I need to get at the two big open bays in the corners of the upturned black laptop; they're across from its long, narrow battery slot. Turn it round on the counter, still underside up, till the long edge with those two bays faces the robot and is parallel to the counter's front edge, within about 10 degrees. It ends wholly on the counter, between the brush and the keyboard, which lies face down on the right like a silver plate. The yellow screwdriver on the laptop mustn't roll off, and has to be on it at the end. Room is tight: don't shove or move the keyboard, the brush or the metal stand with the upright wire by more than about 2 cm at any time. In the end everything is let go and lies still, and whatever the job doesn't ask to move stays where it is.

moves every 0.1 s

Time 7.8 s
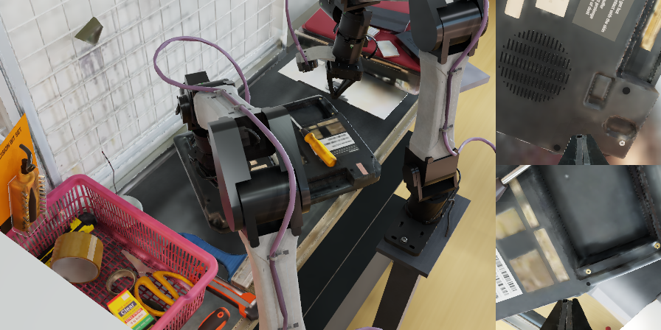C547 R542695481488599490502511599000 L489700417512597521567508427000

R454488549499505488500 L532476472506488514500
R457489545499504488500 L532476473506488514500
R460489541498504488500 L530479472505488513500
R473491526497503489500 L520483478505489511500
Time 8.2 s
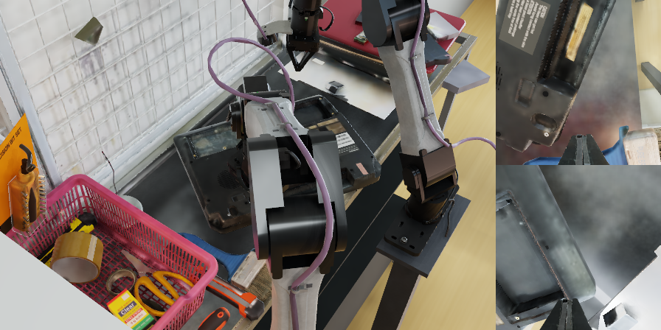C547 R524692501495600492503508600000 L504695407501597523569516429000

R484493514496503490500 L510487484504489509500
R498497498495503492500 L499491492504491507500
R504498493496503494500 L493494495503492505500
R506500491497502495500 L491494496503494504500
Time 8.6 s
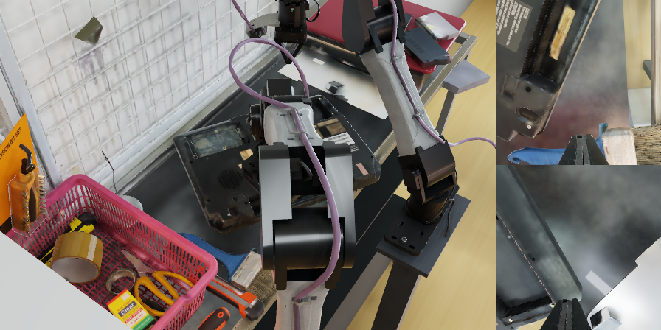C547 R521691504500599490505510599000 L507693405496597523571519433000

R503500495499502497500 L492493498503495504500
R501500497500502497500 L492493498503496503500
L493493498503497503500
L494494499503498503500
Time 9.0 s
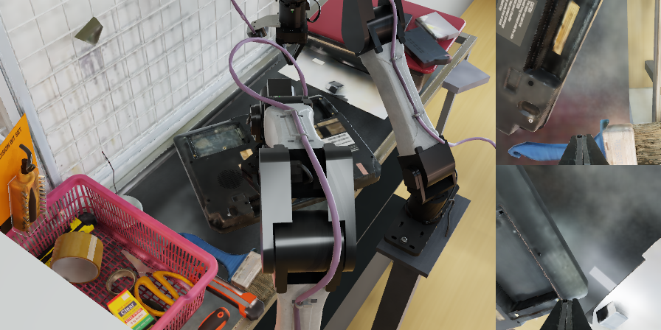C547 R522691502503599488507512599000 L507692404494597524573521435000

L496496500502498502500
L497499501
L499501501
L500501502
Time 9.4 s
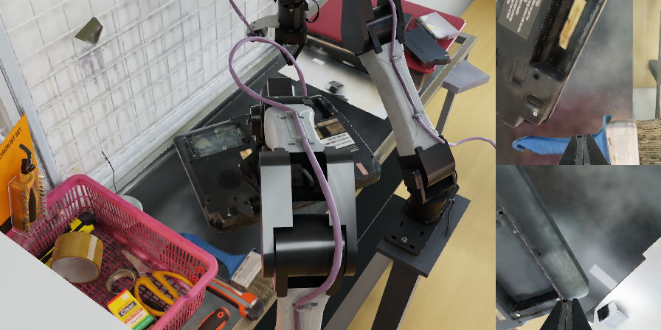C547 R522691502503599488507511599000 L506692404492596525573523436000

L500500502
hold
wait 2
R498523499498499499500 L498521504
R495545498495499497500 L495543507
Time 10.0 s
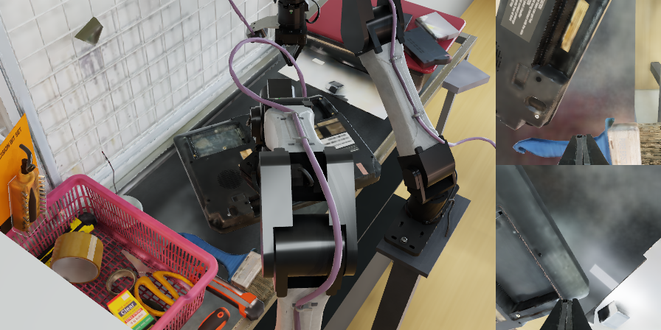C547 R522693502504599487507512599000 L506694404492596526574524436000

R494560497494499496500 L494558507
R492565500494500496500 L494562509
R495554500496500498500 L496549513
R497541501498500499500 L496537516504502501500
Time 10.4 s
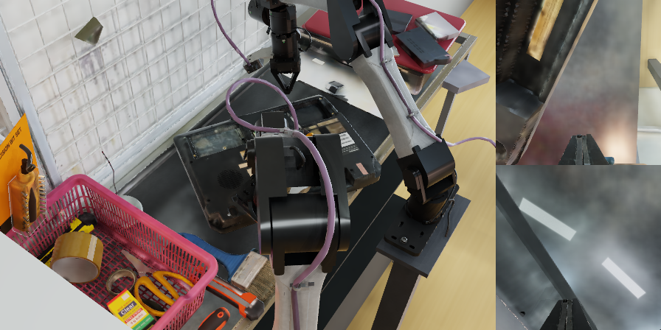C547 R521711500510597479507521598000 L504711404492597523574521437000

R501526495499500499500 L495524518504502501500
R502517491498500499500 L494517519503502501500
R506510484495500498500 L493509520503502501500
R508502481494500497500 L492503523504502501500
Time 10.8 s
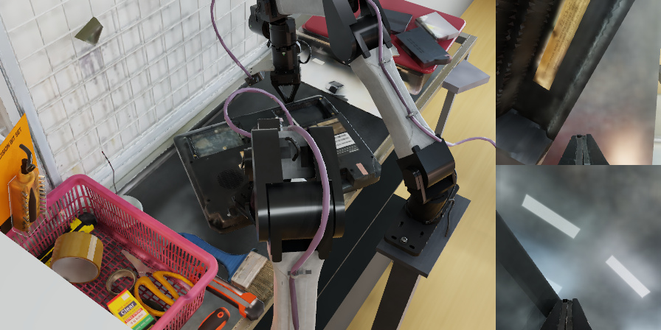C547 R522717498512597477508522597000 L503716409491596526574524437000

R517498471490500496500 L490496526507502501500
R526494462486501495500 L488495527509502500500
R534491455484501496500 L484496526510502499500
R541490451482501498500 L480495532512502498500
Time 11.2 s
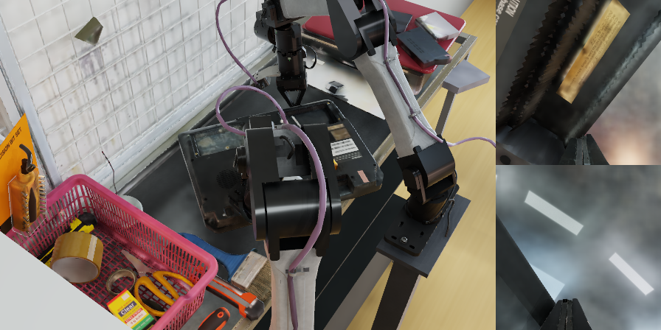C547 R525719495513596475508524597000 L500716410492596527574524437000

R541490451483501501500 L477494537513503497500
R537490455485501504500 L477493541514504496500
R531490461489501507500 L478492546514505495500
R526490463491500509500 L479491547514506494500
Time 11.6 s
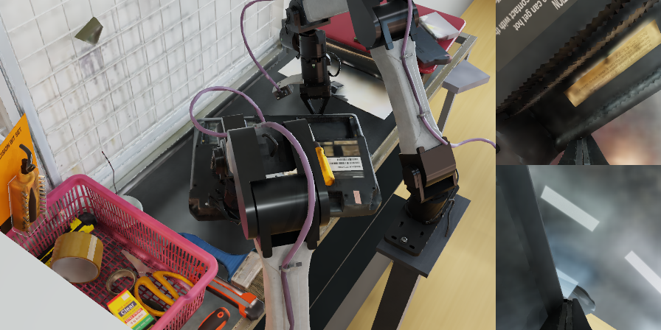C547 R539719485511594468510531595000 L491716413496596529576522439000

R523490464492500510500 L482492547512507494500
R520489464492500511500 L484493545511508493500
R517490464493500512500 L487495544509508493500
R516490462493500512500 L490496542507508492500
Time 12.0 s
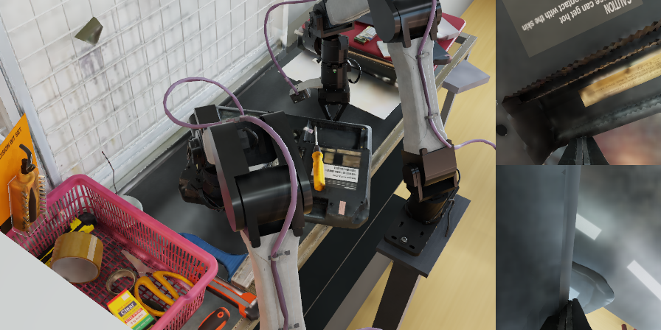C547 R546718481505595468510531595000 L484716420500595532576521438000

R514491460493499512500 L492497541506508491500
R513491460493499512500 L495499540505508490500
R511491460494499512500 L498500539504508490500
R509491460496499512500 L502501538503508489500
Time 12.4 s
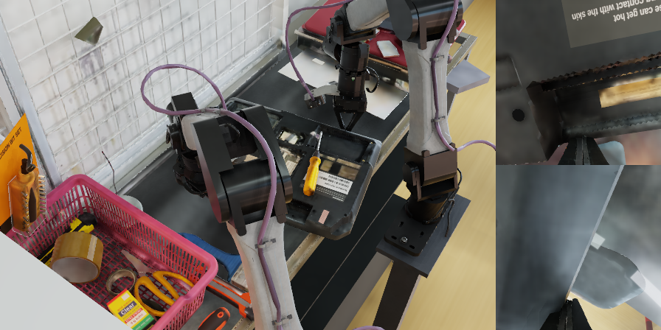C547 R553718472497595469509531594000 L477716429506595531576516437000

R507492460497499512500 L505502537502508489500
R506492461498499513500 L508503536501508488500
R504494462498499513500 L511504535500508487500
R503495462499499513500 L514506534499508487500
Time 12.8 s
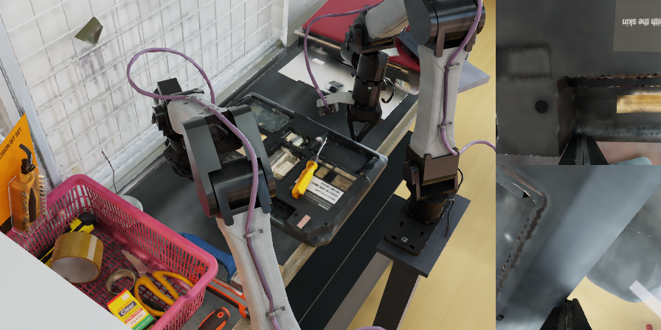C547 R557717465491595472508529595000 L473716438511595530576512436000

R500495462499498512500 L517507531500507487500
R498495462500499512500 L520508529500507488500
R496496462500499512500 L523508528503506489500
R495496461500499512500 L525509529506506490500
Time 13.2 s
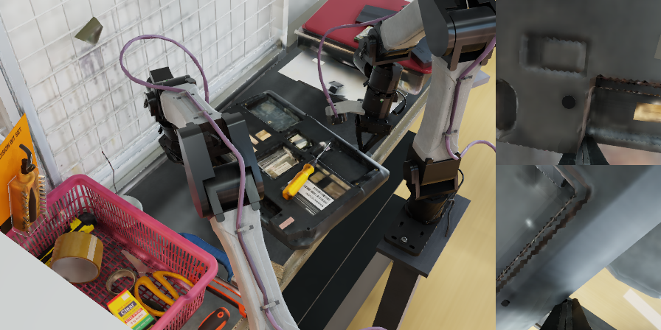C547 R560716456485596478507523597000 L470716447515594530575509435000

R493496464500499512500 L529509527509506490500
R492497465500499511500 L531509528510506491500
R491497468499499511500 L531510528510506491500
R490498471498499510500 L532511527510506491500
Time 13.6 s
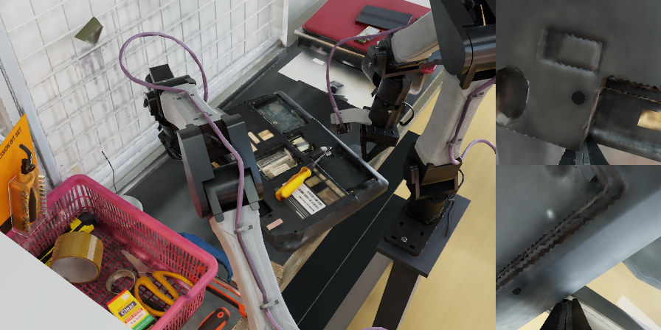C547 R560716450481597484506518598000 L470715451515592536575513435000

R493498480498499508500 L526510521508505492500
R495498487498499506500 L520509515505504494500
R501492496500499504500 L508500508504502496500
R506486502502499502500 L496490503504500499500
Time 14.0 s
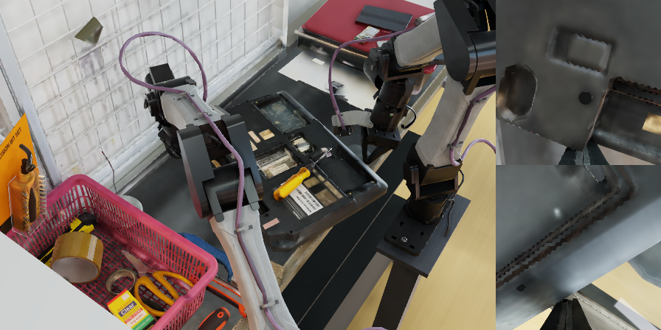C547 R561715449480597484506517598000 L470715453515591539575515436000

R504468507502499501500 L496472498505499500500
R501453515504499501500 L498455493507498502500
R485452528506499500500 L514447479505496503500
R473461532504499499500 L526446470505495505500
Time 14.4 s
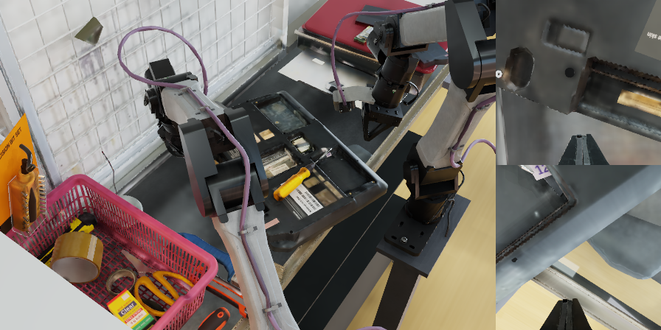C547 R558703457480597491505511599000 L471707447513591540577516438000

R459475538503500497500 L541460461502493506500
R452485545503502496500 L551474458499492506500
R449489552505504496500 L556485456497491506500
R448488557507505497500 L553488454496490506500
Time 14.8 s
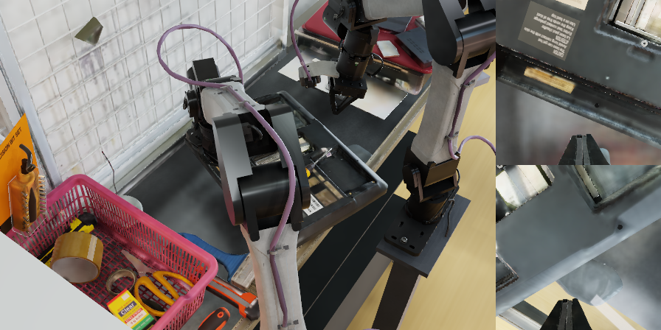C547 R542698471484598493502507600000 L489699431505593536579518442000

R447488560508505497500 L549487452497488506500
R447487560508505497500 L548485451497488506500
R448488559508504496500 L548486450496487506500
R449488557507504496500 L549487448495487506500
